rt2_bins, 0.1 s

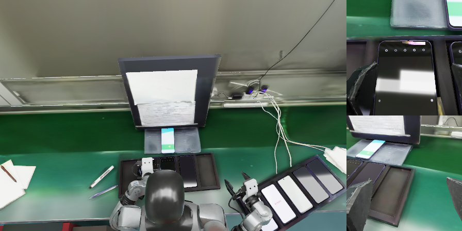R 168 -276 171, 88 39 -26, 39 -92 -7, 80. L 273 111 50, 77 5 -64, 6 -100 -1, 79. Camera -113 -19 1086, 56 1 -83, -1 -100 -2

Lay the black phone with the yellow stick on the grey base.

0 128 128 128 128 128 128 0 127 128 128 128 128 128 0
